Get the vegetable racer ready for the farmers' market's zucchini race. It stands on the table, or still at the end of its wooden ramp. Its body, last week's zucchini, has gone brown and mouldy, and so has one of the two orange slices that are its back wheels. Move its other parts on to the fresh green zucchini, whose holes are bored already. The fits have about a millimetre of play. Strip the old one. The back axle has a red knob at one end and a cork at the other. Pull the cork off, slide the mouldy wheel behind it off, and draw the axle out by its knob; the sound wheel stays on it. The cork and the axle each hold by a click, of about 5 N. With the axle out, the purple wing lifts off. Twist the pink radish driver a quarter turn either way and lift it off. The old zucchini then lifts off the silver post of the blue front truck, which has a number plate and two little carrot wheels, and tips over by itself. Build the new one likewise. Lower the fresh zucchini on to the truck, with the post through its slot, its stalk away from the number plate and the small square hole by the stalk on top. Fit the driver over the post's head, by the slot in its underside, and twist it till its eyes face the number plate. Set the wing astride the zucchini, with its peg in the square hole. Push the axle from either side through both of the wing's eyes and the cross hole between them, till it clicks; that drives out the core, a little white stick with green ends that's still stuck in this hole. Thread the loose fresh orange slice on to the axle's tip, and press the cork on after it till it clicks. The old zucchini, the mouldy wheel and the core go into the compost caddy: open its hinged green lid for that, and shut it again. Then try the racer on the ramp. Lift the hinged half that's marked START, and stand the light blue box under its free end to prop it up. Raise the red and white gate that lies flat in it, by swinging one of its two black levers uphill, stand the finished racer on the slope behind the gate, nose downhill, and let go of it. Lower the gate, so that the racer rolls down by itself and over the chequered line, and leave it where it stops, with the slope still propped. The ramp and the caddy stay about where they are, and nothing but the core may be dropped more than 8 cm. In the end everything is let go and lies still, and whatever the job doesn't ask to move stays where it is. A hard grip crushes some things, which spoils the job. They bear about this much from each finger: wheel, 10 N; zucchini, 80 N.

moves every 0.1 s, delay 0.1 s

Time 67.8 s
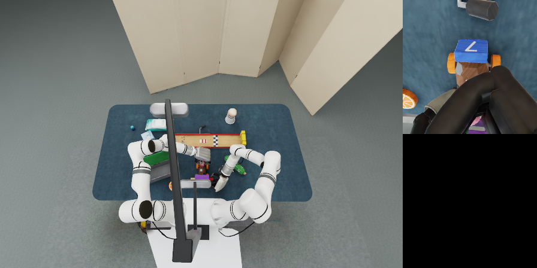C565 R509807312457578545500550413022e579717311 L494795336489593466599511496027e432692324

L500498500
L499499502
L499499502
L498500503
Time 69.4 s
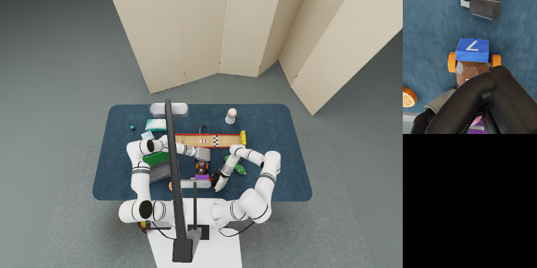C565 R509807313457578545500550413022e579717311 L494795336489593466599511500027e431691324

L503499497
L501498500500501500490
L499496502500503500490
L499492502
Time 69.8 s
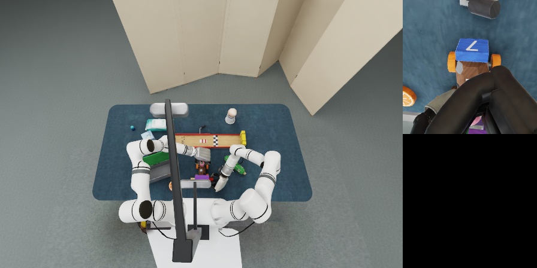C565 R509807312457578545500549413022e579717311 L494794336489593466599511499027e431690324

L500489501
L499491501
L499497502
hold
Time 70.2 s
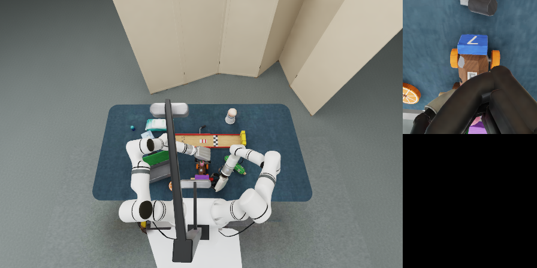C565 R509807312457578545500550413022e579717311 L494791336488593466599511497027e432687324

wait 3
L496487498
L491474495
L475466488500496499490
L461465480500494500490
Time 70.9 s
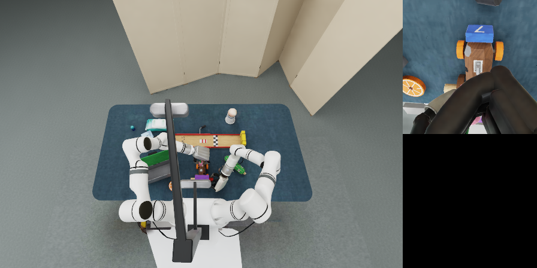C565 R509807312457578545500550413022e579717311 L491785334489593466599511497027e428680322

L450470474500490500490
L447476473501487500490
R501500499500505500490 L443486471499481500490
R502500498500511500490 L443492470499478500490
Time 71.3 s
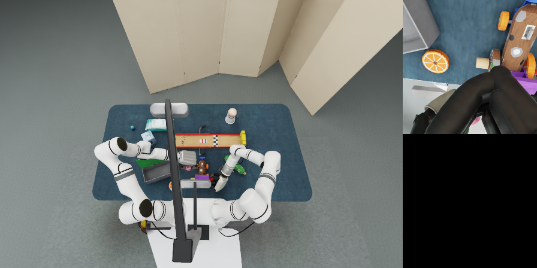C565 R509807312458579545499550413022e579717310 L471773322494594466599510511027e409667312

R502500496500512500490 L442503469498472501490
R503500495500512500490 L443509469498468500490
R503500495500512500490 L447519469498464500490e448523443
R503500495500512500490 L453526471498461499490e453535442
